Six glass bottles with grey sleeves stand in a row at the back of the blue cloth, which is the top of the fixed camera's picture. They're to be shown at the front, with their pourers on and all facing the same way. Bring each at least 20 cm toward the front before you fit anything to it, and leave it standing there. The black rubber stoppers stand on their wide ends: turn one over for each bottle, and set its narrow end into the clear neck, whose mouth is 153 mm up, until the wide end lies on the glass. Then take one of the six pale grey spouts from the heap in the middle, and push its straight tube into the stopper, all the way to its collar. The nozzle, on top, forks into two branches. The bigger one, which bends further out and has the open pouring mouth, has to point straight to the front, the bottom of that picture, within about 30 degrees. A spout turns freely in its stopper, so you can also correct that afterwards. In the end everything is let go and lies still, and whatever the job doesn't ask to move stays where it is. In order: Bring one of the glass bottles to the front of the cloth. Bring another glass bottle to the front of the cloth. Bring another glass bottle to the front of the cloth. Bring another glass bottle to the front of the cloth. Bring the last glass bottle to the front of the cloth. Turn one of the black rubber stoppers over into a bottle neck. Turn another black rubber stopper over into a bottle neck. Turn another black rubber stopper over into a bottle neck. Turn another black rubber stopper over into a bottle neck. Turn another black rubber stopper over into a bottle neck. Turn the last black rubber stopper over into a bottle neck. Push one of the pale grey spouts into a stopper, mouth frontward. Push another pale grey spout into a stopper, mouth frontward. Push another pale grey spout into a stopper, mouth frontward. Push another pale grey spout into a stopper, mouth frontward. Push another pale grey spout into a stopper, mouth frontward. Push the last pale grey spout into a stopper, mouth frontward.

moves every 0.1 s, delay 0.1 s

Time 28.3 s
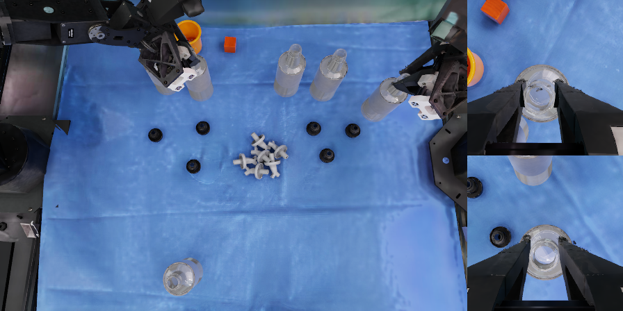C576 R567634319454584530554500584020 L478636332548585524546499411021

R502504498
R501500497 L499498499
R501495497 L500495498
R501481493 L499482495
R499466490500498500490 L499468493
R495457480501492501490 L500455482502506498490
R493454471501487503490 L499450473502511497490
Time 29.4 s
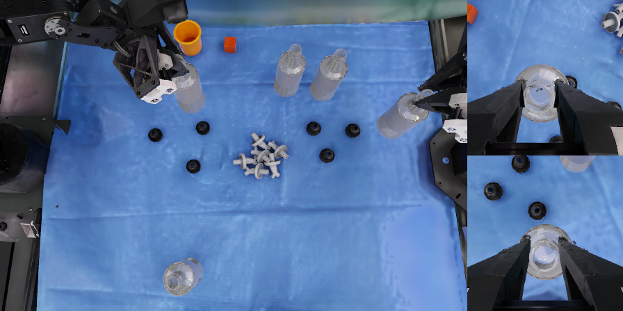C576 R567621302452586517533500594020 L476620316550585513527499404021

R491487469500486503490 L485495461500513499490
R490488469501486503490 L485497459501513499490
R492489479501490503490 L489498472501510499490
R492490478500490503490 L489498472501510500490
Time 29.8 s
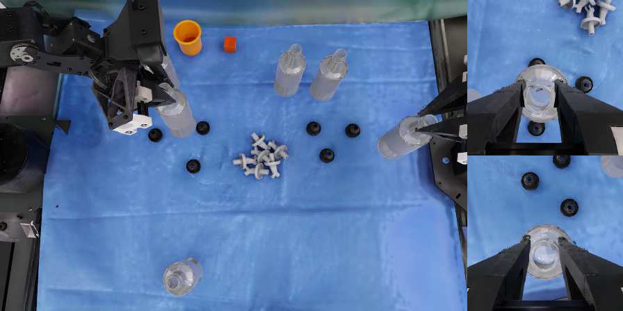C576 R565620291449586509516500599020 L472619302553585505512499401021

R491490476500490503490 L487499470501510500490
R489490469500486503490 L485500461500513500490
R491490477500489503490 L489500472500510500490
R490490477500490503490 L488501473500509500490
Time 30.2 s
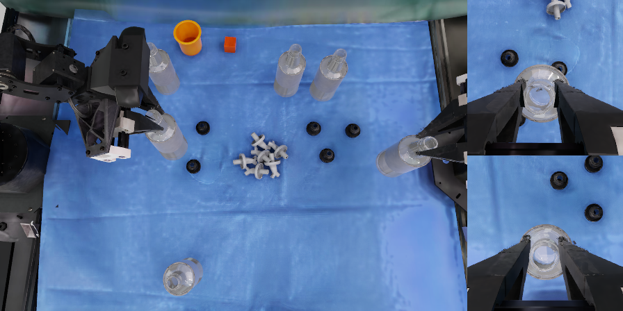C576 R564620282449586501502500600020 L468619291553585498499498400021

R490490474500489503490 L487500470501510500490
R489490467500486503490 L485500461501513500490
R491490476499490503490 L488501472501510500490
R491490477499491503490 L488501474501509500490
